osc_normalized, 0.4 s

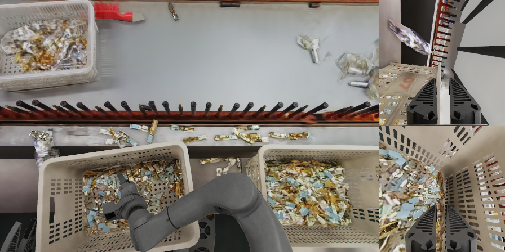R 340 186 105, 48 49 -73, 78 14 61, 30. L 190 425 279, 98 -20 8, -4 20 98, 43. Camera 329 -97 1004, 27 -2 -96, 0 -100 2

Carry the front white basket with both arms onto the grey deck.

[0.046, -0.007, 0.139, 0.321, 0.055, -0.332, 0.43, 0.000, 0.000, 0.000, 0.000, 0.000, 0.000, 0.29]
